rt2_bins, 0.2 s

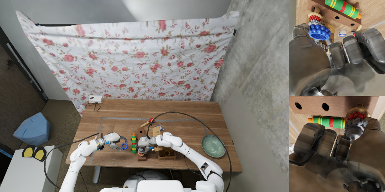R 393 76 126, -3 2 -100, -63 -78 0, 45, tips -61 -136 235, -60 -193 236, -29 -144 135, -8 -146 131, 11 -151 124. L 386 214 212, -15 -45 -88, 94 -34 2, 48, tips -72 138 224, -74 199 225, -32 151 125, -12 153 123, 9 160 116. Camera -103 62 1332, 67 0 -75, 0 -100 0

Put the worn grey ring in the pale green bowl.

0 127 128 130 131 126 128 255 128 128 128 128 128 128 128 128 128 128 128 128 128 128 128 128 128 128 128 128 128 253 128 128 128 128 128 128 128 128 128 128 128 128 128 128 128
